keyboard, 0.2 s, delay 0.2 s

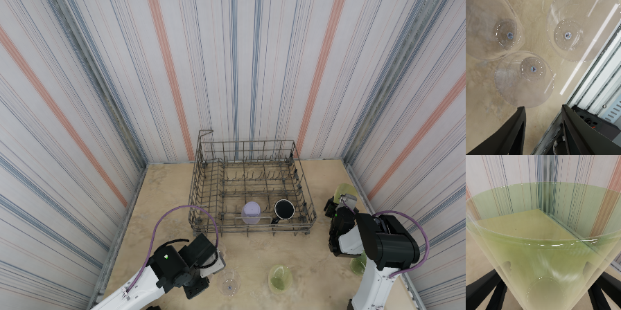R 452 816 494, 46 20 87, 88 0 -47, 72. L -130 752 184, 11 98 14, 50 7 -86, 34. Camera 898, -2 72 70, 100 3 0

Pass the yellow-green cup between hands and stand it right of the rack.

R> r1 x40
